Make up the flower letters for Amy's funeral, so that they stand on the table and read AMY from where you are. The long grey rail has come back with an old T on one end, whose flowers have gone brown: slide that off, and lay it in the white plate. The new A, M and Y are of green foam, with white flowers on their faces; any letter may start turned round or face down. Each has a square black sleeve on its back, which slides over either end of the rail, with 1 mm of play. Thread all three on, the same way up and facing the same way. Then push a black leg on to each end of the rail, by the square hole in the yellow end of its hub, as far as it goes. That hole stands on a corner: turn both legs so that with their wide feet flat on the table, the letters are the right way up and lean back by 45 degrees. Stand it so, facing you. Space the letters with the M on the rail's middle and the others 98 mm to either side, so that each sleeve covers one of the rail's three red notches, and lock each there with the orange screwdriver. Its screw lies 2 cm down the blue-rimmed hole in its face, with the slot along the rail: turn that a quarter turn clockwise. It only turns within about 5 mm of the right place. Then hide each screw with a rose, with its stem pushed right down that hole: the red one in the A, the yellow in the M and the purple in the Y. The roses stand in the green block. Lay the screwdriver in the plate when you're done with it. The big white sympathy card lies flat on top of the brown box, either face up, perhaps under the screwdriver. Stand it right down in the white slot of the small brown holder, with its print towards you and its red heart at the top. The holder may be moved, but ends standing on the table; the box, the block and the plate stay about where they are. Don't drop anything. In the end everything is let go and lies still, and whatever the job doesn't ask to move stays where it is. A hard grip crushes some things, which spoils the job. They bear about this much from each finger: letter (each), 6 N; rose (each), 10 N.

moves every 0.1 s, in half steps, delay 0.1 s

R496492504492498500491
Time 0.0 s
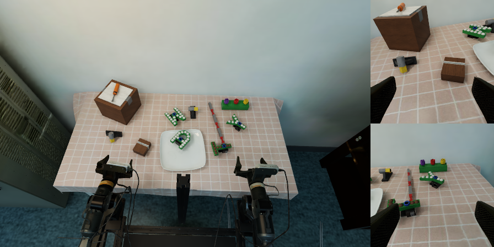C557 R577721344503528596600500497100 L429726345504538592598518489100

R492484510484496501491
R486472523473492500480
R483466535465490500483
R476470551460488498475
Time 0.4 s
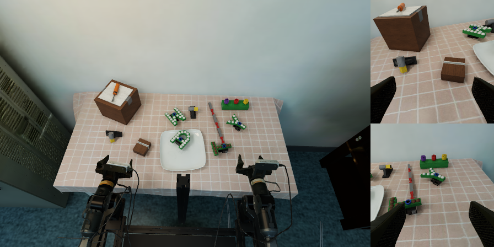C557 R576718347501541591600500499076 L429726345504538592598518489100

R474478564458486498482
R470492576456486497475
R468504586455486495482
R462522595455486495481
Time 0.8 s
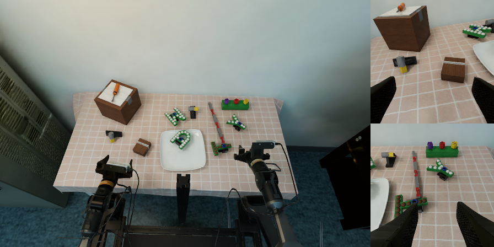C557 R570716360494565576600500508039 L429726345504538592598518489100

R462536597455486495488
R457558599456486494494
R453574600455486492500
R449594593456486494500
